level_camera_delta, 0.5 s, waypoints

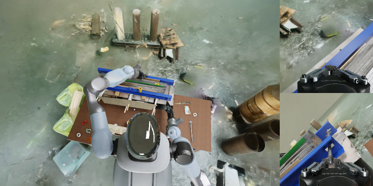R 230 1205 533, -4 28 96, 69 70 -17, 14. L 52 1169 795, 54 76 36, 55 1 -84, 0. Camera 1794, -1 88 47, 100 2 0

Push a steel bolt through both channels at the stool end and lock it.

R502499508500500500486 L499513493498501501500
